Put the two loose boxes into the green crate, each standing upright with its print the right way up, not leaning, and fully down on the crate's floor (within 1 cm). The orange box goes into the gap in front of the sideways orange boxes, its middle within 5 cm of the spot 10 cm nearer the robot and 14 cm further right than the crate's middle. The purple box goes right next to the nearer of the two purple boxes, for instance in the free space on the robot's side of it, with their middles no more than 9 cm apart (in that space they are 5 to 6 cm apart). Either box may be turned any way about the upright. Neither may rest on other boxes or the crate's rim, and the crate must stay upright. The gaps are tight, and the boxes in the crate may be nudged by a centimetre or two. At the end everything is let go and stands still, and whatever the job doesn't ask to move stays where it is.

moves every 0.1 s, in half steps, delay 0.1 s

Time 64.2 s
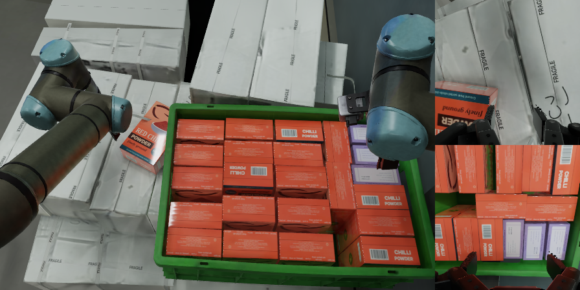C561 R581685349521598500504500600087 L424750400512599493410514541051

L586486589490506501500
L599484592488506501500
L608486591488508503500
L614488582490508503500
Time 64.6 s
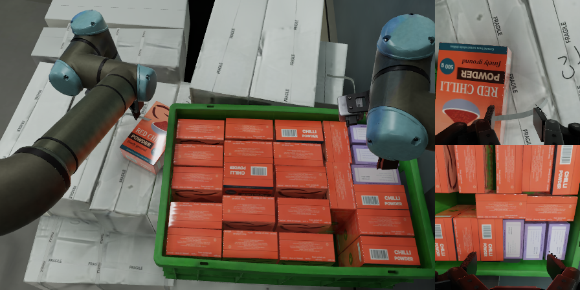C561 R581685349521598500504500600087 L441746416511598487411516543051

L610492569490508503500
L598496554490506503500
L587498539490504503500
L567502525492504503500
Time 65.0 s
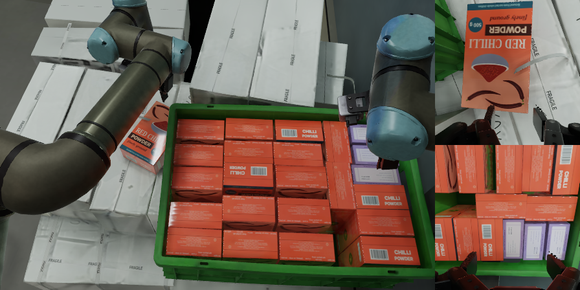C561 R581685349521598500504500600087 L459743427509598481413517546051

L543504511
L519506504
L506506499
L500506500
